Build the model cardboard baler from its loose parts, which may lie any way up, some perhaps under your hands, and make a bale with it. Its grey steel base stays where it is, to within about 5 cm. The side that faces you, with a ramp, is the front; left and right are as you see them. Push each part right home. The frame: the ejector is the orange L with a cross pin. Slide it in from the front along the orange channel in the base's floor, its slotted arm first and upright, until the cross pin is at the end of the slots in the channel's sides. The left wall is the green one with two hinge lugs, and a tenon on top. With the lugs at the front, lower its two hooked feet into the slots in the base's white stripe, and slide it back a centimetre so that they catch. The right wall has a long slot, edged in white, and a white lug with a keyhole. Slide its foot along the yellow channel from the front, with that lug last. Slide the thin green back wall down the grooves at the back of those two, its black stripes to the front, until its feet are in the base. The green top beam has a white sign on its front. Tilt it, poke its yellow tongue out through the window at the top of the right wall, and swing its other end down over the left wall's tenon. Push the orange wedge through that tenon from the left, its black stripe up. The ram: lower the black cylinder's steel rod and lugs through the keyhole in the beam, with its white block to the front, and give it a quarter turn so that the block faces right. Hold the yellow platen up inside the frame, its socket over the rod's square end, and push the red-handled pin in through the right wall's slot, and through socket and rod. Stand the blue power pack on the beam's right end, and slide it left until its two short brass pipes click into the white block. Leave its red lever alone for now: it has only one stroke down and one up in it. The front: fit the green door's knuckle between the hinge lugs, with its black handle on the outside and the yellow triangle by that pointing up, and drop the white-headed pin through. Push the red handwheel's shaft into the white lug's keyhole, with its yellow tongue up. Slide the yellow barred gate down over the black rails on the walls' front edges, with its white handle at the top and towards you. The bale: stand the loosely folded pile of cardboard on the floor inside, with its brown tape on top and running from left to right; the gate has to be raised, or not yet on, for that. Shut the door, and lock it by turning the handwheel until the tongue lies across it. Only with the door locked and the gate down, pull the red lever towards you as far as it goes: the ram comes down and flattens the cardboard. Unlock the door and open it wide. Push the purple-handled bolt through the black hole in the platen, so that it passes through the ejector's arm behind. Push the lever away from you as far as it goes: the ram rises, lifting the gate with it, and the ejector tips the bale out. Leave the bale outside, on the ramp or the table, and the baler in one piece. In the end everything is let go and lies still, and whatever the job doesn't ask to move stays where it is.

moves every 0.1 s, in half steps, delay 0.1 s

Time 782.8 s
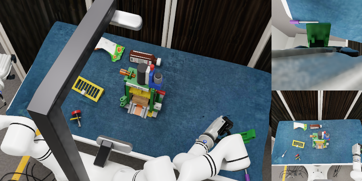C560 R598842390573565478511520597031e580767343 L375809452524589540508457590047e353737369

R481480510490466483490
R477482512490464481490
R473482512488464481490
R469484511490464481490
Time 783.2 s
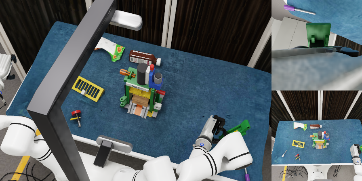C560 R593839392584554493490528596031e581763344 L375809452524589540508457590047e353737369

R469484511492464481490
R465486511490466481490
R463486513490466481490
R459488514492464481490
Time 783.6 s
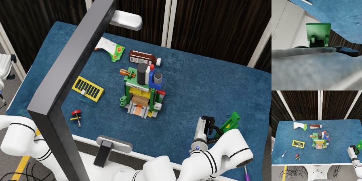C560 R586836394590543511472537588031e580761345 L375809452524589540508457590047e353737369

R459488512492464481490
R455490512492464481490
R453490514492464479490
R451492514494466479490
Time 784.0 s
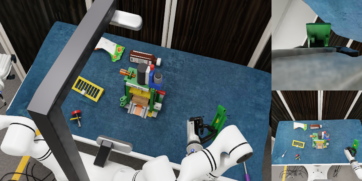C560 R577835396590532531456548576031e579758348 L375809452524589540508457590047e353737369

R448494515494466479490
R444498515492464479490
R440500515492464481490
R440500515494466479490
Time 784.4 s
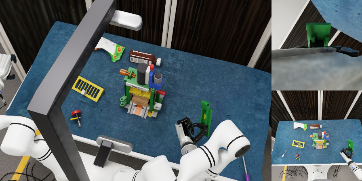C560 R567834399583520551448559562031e577757352 L375809452524589540508457590047e353737369

R438502514494466479490
R434506514494466479490
R434506516494466477490
R432510516494468477490
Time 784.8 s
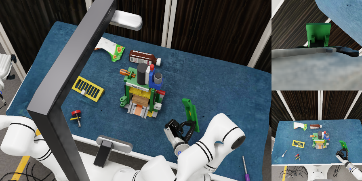C560 R554834402571510569445570546031e573755358 L375809452524589540508457590047e353737369

R430512516494468477490
R428516515492468477490
R428518517494468475490
R453510512497480486490
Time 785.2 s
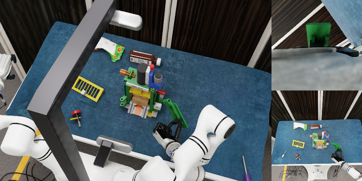C560 R541837405555503583450581530031e566755366 L375809452524589540508457590047e353737369

R453514510497484488490
R442518515496478480490
R447516511495482486490
R449518511497482484490
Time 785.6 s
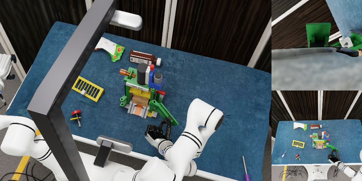C560 R531840407543499590456587522031e558756373 L375809452524589540508457590047e353737369

R443526513496480478490
R445522513495482484490
R446524515497484484490
R444532519498482478490
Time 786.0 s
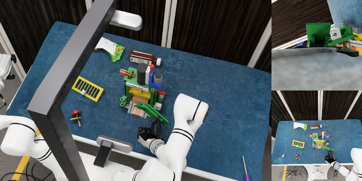C560 R522845409532497595466593514031e547757380 L375809452524589540508457590047e353737369

R442532515496484480490e413508528
R446534515496484478490e407502524
R446540519496484476490
R450536518496486480490
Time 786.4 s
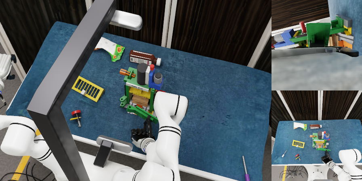C560 R512852412521496598481598508031e531759384 L375809452524589540508457590047e353737369

R460530516494488481490
R470528517494490483490
R474522518497490486490
R483514512499492490490
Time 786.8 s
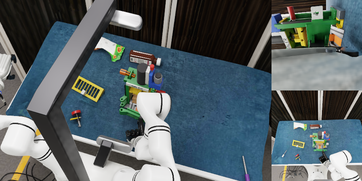C560 R505859416513498599493600503031e519758385 L375809452524589540508457590047e353737369

R491510513497494492490
R495508516497494492490
R497502516499494492490
R500498518
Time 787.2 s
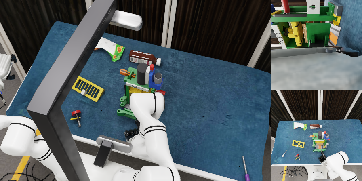C560 R503861417509500600499600500031e514757385 L375809452524589540508457590047e353737369

R504496518
R506496521
R506496521
R505498514
